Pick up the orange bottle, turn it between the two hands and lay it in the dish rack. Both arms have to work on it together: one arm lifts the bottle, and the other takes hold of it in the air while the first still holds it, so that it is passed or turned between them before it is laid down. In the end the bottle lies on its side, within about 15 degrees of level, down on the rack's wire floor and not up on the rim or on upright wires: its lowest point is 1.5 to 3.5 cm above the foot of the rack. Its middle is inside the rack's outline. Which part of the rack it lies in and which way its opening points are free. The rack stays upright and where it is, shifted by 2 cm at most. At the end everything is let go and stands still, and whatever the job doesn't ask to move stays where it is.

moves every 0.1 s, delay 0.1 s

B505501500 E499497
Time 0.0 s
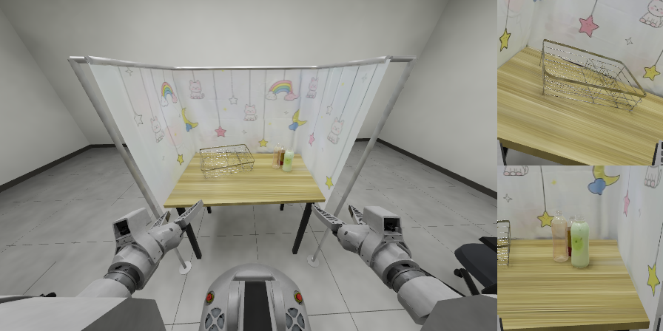C532 R574600338502533594600501498119e550563175 L444599338501532595594468510119e458563173 E500533

B510503500
B514504500
B518505500
B520506500
B521507500
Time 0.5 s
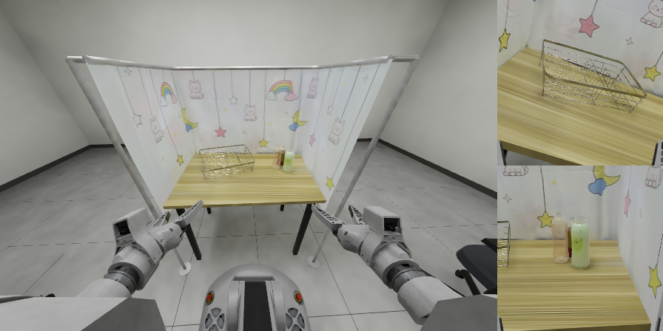C532 R574600340502533594600501498119e550563176 L443599339501532595594468510119e458562174 E500533

B521508500
B521508500
B521508500
B521508500
B521508500
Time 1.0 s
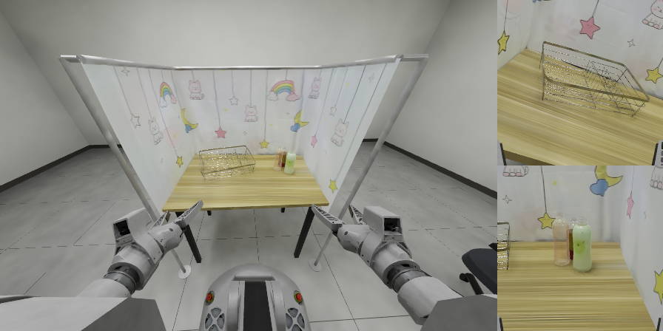C532 R571598342502533594600501497119e546561179 L440597342501532595594468510119e454560177 E500533

B521508500
B521508500
B521508500
B521507500
B521507500
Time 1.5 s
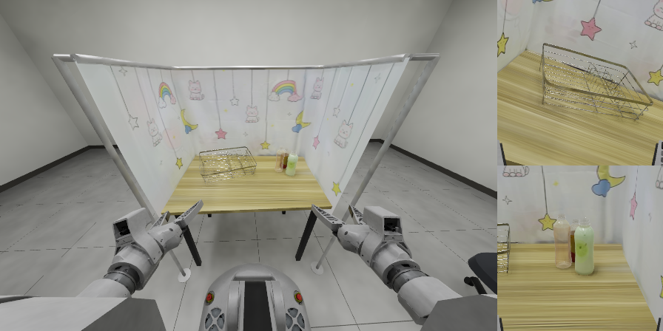C533 R573601336503533594600501496119e546564173 L442599337502532595594468509119e454563172 E500533

B521507500
B521508500
B521508500
B521508500
B521508500
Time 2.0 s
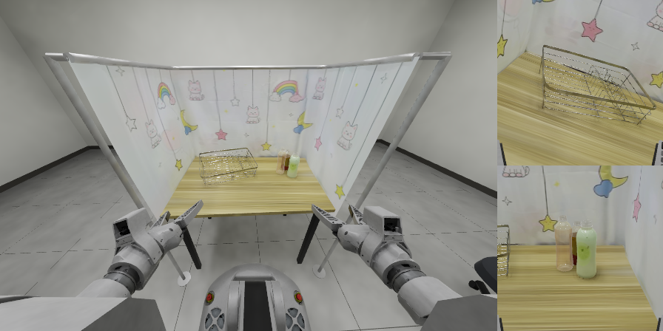C533 R572604339502533594600501497119e548566176 L442602339501532595594468510119e455566174 E500533

B522508500
B522508500
B522508500
B521508500
B521508500
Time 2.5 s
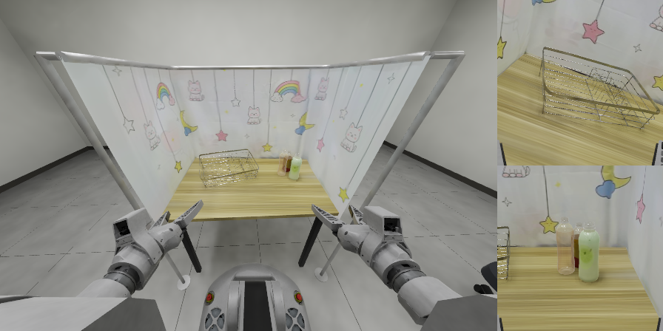C533 R574602337503533594600501497119e548565174 L443600337502532595594468509119e456564173 E500533

B521507500
B521507500
B521507500
B521508500
B521508500
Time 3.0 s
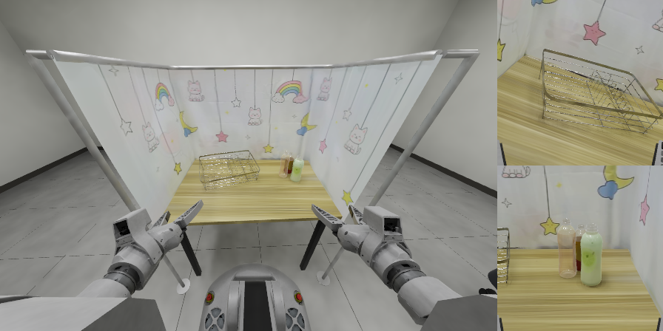C533 R574599337503533594600501497119e549561174 L444597337502532595594468509119e457561172 E500533

B521508500
B521508500
B521508500
B521508500
B521508500
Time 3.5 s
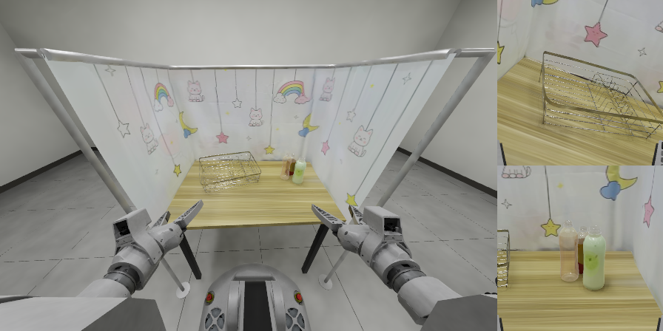C533 R573601338503533594600501496119e547564175 L443600339502532595594468509119e455563174 E500533

B521508500
B521508500
B521508500
B521507500
B521507500
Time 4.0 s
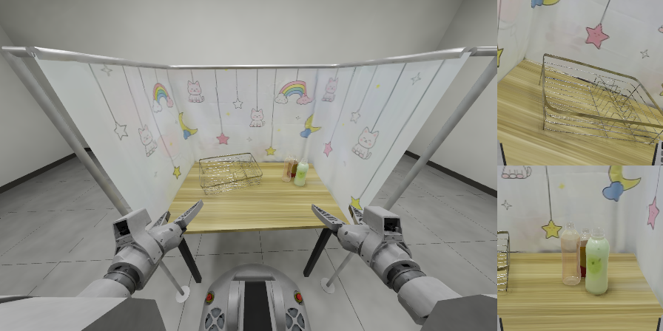C533 R575603339502533594600501498119e551565176 L444601338501532595594468510119e459564173 E500533

B521507500
B521508500
B522508500
B522508500
B522508500
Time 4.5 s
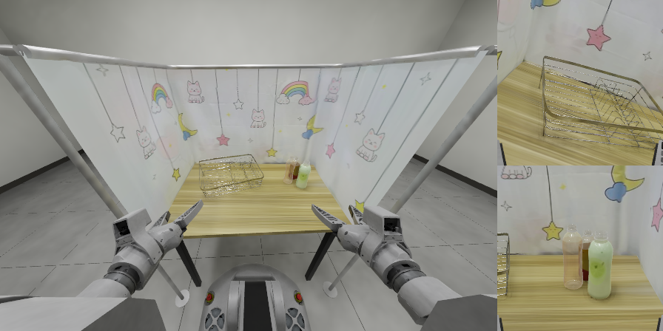C533 R573601339503533594600501497119e548564175 L443600339502532595594468509119e456563174 E500533

B521508500
B521508500
B521508500
B521508500
B521508500
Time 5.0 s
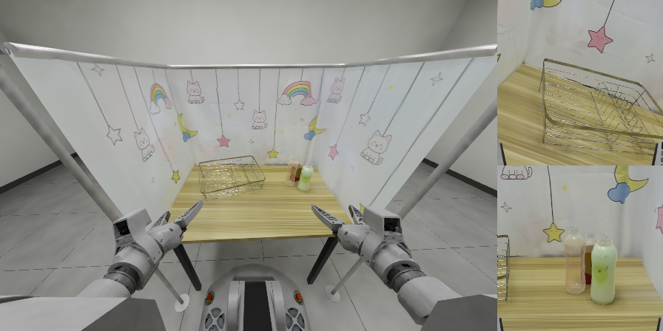C532 R577600341503533594600501497119e551562177 L446598341502532595594468509119e459561176 E500533

B521508500
B521507500
B521507500
B521507500
B516506500
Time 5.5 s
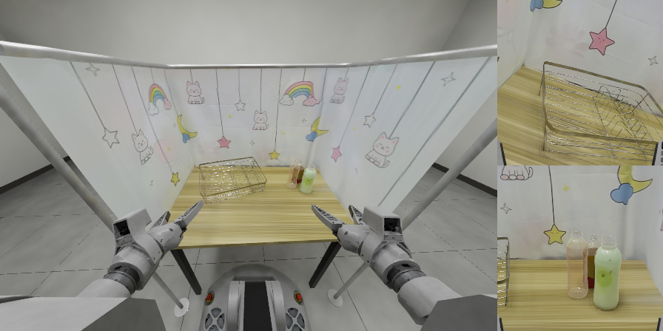C533 R577601339502533594600501497119e552564176 L446599339501532595594468510119e460563174 E500533

B512505500
B507504500
B504503500
hold
hold
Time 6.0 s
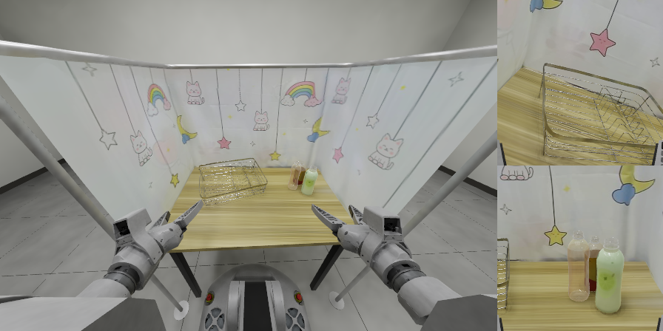C532 R576601338502533594600501498119e553565175 L445599336500532595594468510119e460563171 E500533

hold
R498503510500500500462
R496505520500500500462
R493509535500500500481
R491510546500500500505
R490510557
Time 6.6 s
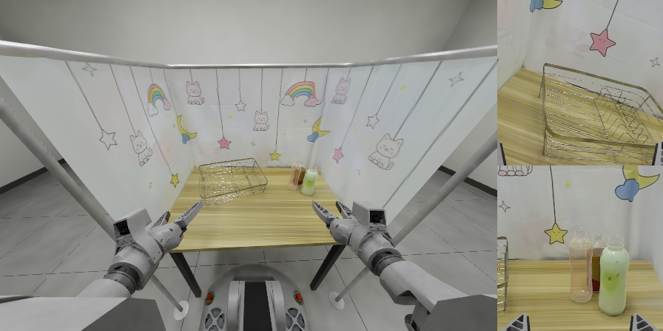C532 R573605348501534594600501498080e554578186 L445599336500532595594468510119e460563171 E500533

R489510563
R489510565
R490510566
R491510565501504499500
R491510565501508499500
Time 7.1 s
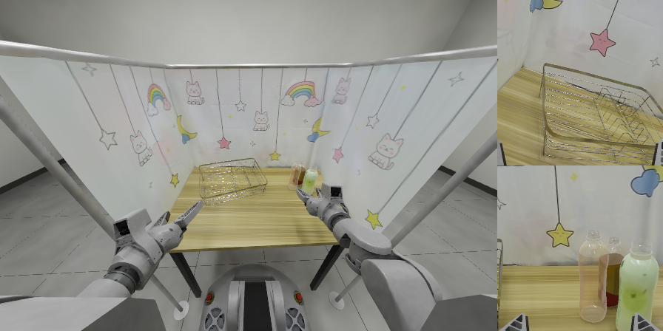C532 R568612375502534594600501497080e553597213 L445599336500532595594468510119e460563171 E500533

R492511565500513500500
R493511565500517501500
R492508563500520501500
R492508561500522501500e465485573
R492505553500522501500e473480571
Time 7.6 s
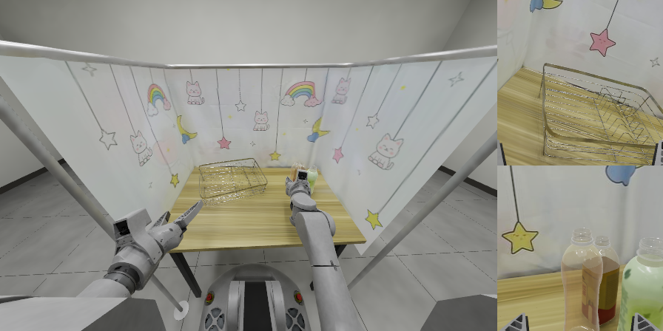C532 R566622404529536589595500469080e537599244 L445599336501532595594468510119e460563171 E500533

R495503547500522501500
R496500535500519502500
R498497525500516501500
R500495515500511500500e500485536
R500494510501508500500e505491526
